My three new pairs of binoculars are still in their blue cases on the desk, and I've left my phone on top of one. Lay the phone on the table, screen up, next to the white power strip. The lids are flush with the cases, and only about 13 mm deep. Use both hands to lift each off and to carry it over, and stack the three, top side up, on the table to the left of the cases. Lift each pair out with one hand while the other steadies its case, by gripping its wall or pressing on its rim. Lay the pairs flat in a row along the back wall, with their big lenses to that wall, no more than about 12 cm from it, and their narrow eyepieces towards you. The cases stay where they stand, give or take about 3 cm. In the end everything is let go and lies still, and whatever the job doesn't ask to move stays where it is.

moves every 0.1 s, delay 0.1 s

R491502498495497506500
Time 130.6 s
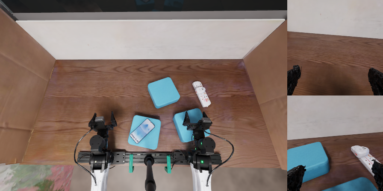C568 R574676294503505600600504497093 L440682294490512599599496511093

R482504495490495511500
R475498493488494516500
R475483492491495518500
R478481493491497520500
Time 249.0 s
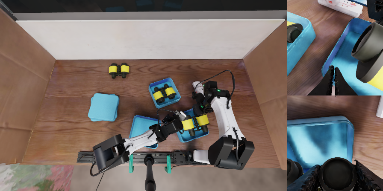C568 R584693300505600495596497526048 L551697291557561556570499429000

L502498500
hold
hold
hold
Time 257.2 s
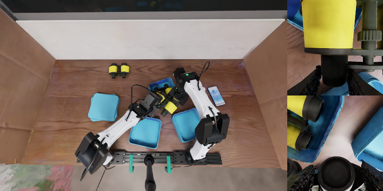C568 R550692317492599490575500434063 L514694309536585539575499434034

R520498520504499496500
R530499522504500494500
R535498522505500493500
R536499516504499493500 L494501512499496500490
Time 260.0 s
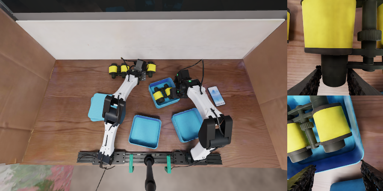C568 R554700333492597521600507507063 L491708374504585553600496498034

R500503500505488496500 L494513511500496502490
R500503500505489496500 L494513510500496502490
R501502499504490496500 L494511510500496502490
R501501499504491496500 L494507510501496502490
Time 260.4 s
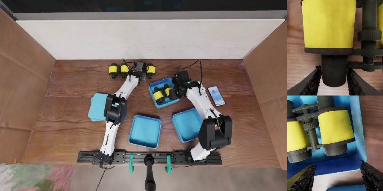C568 R552701334491597524598505518063 L491714374503587550600498499034

R502500499503494496500 L494503510502496502490
R502501499503494496500 L494502509501496502490
R502501500504493496500 L494503510501496502490
R503501499504494496500 L494504509501497502490
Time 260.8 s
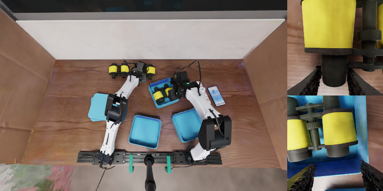C568 R551702334490596525597503525063 L491716375502587549600498499034

R503501499504494496500 L494505508501497502490
R502501499504493496500 L494505508501497502490
R503501499503495496500 L494504508501497502490
R504500498502497497500 L494504508501497502490
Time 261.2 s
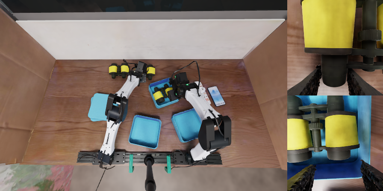C568 R550703334490596527595501531063 L491717375502587548600498499034

R505499499502499497500 L494504508501497502490
R505499499502499497500 L494504507501497502490
R505499499502500497500 L494504507501497502490
R505499499502500497500 L494503505501497501490
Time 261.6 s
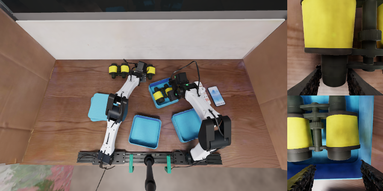C568 R550703334490596527594501533063 L491718376501587549600499500034

R504499498 L494503503
R503499499 L495502502
L495503501
L496502501
